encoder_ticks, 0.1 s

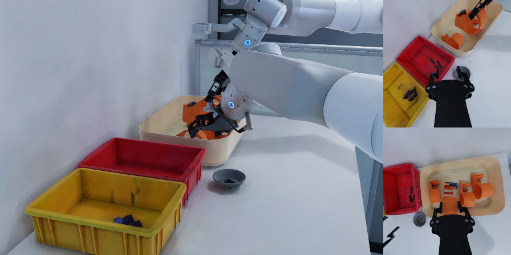R joints 76 34 -71 -72 130 46 -62, 621 -201 156, 47 3 -88, -8 -99 -7, 49. L joints -66 38 73 -90 -60 40 -4, 571 31 143, 54 -54 -64, -76 -64 -11, 51. Camera 339 814 453, 30 -89 -35, -95 -32 0
2917,2439,1243,1234,3522,2568,1337,49,1296,2481,2875,1029,1366,2503,1998,51

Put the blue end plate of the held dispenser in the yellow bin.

2934,2445,1260,1222,3551,2579,1306,6,1296,2481,2875,1029,1366,2503,1998,52
